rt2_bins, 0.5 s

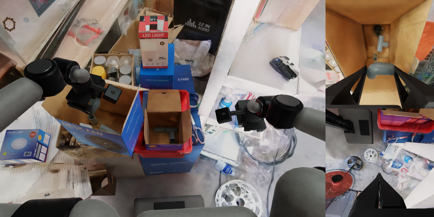R 319 -238 375, 1 0 -100, 100 0 1, 0. L 388 255 449, -5 0 -100, -94 34 4, 65. Camera 44 49 1023, 48 -3 -87, -5 -100 0

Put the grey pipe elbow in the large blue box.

0 128 128 128 128 128 128 255 134 140 43 106 145 124 102
